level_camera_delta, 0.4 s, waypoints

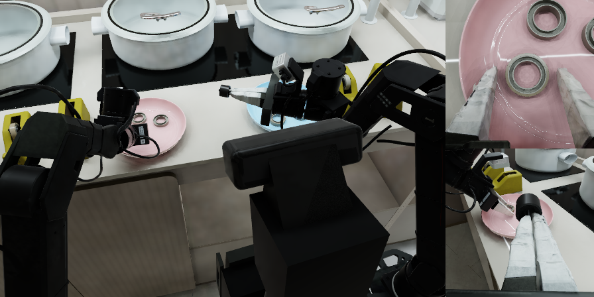R 25 487 555, -97 0 26, 26 0 97, 4. L -225 640 577, -10 70 71, 99 0 15, 56. Camera 658, 0 77 64, 100 0 0

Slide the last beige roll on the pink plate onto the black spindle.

R500499500500500500496 L500502499498500500444
